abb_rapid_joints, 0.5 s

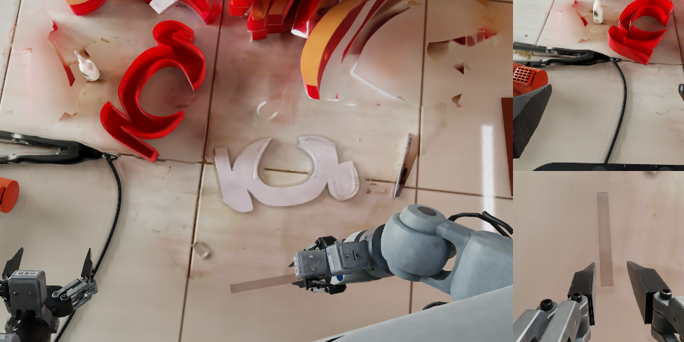R joints -76 55 -13 104 -20 -25 -40, 174 -15 73, 5 52 -85, 100 -10 0, 28. L joints 117 -62 -50 -115 -23 9 19, 300 335 230, 78 -22 -58, -27 -96 -1, 101. Camera 126 68 1202, 21 -6 -98, -26 -96 0
T_ROB_R: MoveAbsJ [-76.2,55.0,-12.8,103.7,-20.2,-25.4,-40.0], vmax, fine, tool0;
T_ROB_R: g_MoveTo 28.4;
T_ROB_L: MoveAbsJ [117.4,-62.3,-49.8,-114.6,-22.8,8.8,18.8], vmax, fine, tool0;
T_ROB_L: g_MoveTo 101.4;

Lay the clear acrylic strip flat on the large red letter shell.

T_ROB_R: MoveAbsJ [-74.6,59.4,-15.0,96.2,-21.8,-22.4,-37.9], vmax, fine, tool0;
T_ROB_R: g_MoveTo 27.7;
